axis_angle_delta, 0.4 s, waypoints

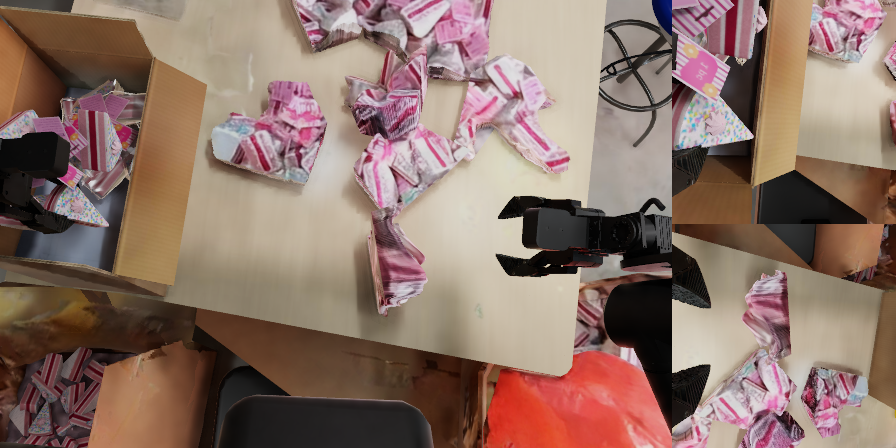R 379 -240 343, 14 47 -87, 99 0 16, 54. L 368 404 367, 0 -25 -97, -100 -8 2, 42. Camera 166 -7 1273, 22 2 -98, 8 -100 0

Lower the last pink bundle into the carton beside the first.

right position: 0.0 0.0 0.0; gripper: 5.4
left position: -3.5 0.6 -9.9; rotation: 0.04 1.00 0.01 10.8; gripper: 0.0
